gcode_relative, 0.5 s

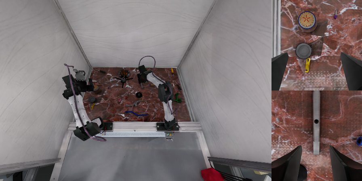R 462 -80 73, 47 12 -87, 24 -97 0, 48. L 265 395 275, 78 0 -62, 0 -100 1, 89. Camera -178 4 964, 51 -1 -86, 0 -100 1

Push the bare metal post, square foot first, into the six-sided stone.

T1 G91 G1 X4.5 Y0.8 Z-28.4 A0.5 B-1.8 C0.0 S47.7
